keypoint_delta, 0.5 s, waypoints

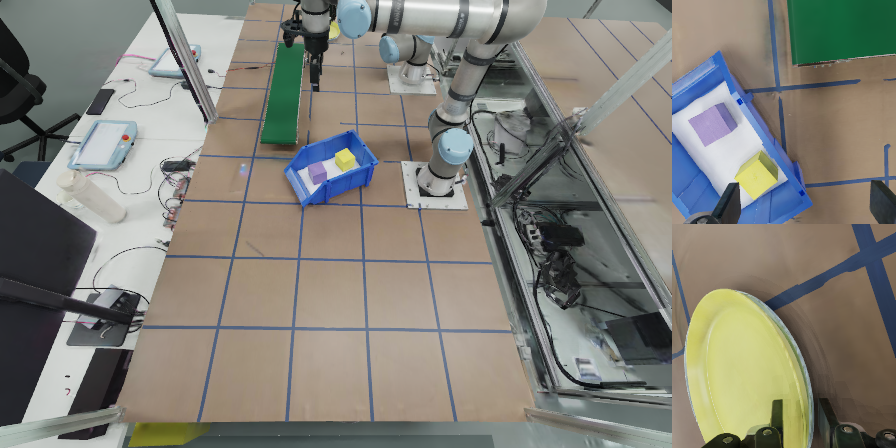R -2 886 1971, -22 76 -60, 26 64 72, 28. L -39 563 854, 1 100 1, 8 -1 100, 88. Camera 917, 4 88 48, 100 -4 0

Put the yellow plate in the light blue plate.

R504487508499497497502503503
